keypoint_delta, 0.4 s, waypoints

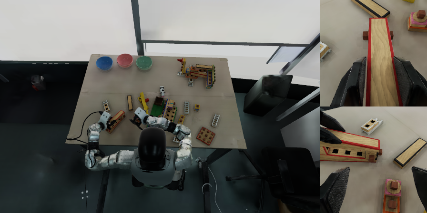R -146 1021 490, -77 42 48, 52 0 85, 74. L -284 1055 479, 45 57 68, 83 0 -55, 31. Camera 1139, 2 88 48, 100 -2 0

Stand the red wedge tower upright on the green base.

R499501499498498498504498505 L499504498508503493488504504
